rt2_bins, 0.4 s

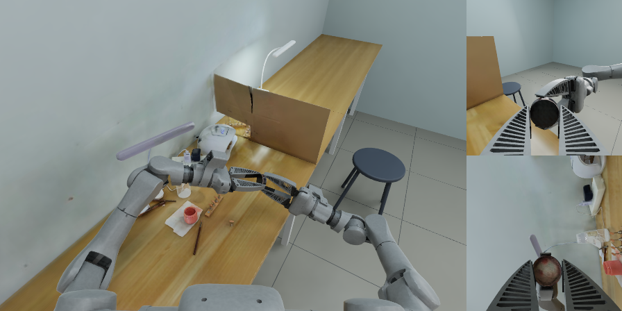R 555 -111 190, 37 89 26, -5 30 -95, 47. L 549 -88 200, 23 -92 -31, -97 -23 -1, 48. Camera -125 1 878, 76 0 -64, 2 -100 2

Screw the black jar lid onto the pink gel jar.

0 128 127 127 128 129 127 107 128 128 128 128 128 128 175
